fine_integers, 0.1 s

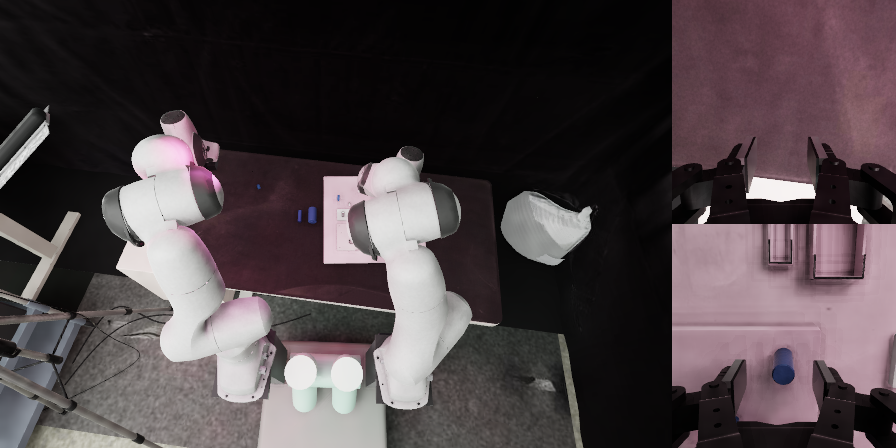R 516 -237 63, 0 0 -100, -4 100 0, 46. L 568 462 121, 0 0 -100, -100 -5 0, 36. Camera -163 -20 1209, 47 0 -88, 3 -100 2
51636,-23687,6266,616,-31405,-34,4563,56813,46201,12115,-22791,21585,-9,3599

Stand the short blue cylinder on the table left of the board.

51502,-23705,6152,628,-31412,-54,4558,56808,46199,12123,-22790,21586,-12,3623
